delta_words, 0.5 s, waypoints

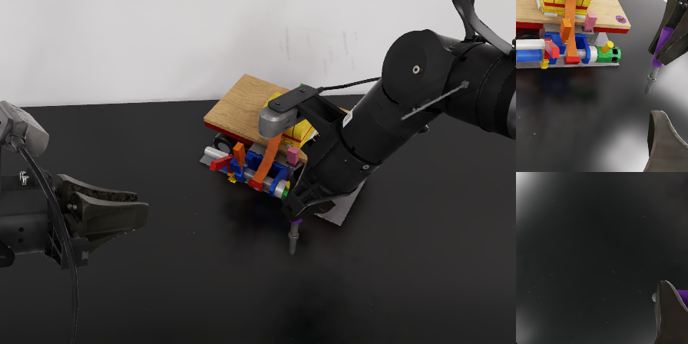R 33 423 285, -46 89 1, 60 30 74, 15. L -135 342 230, 76 51 41, 62 -34 -71, 22. Camera 567, -2 78 62, 100 3 0

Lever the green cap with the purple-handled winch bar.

R right 5 up 17 away 26 tipaway 18 ccw 17 tipright 6 close 15 L right 2 up 1 tipnear 1 cw 1 tipright 1 open 1
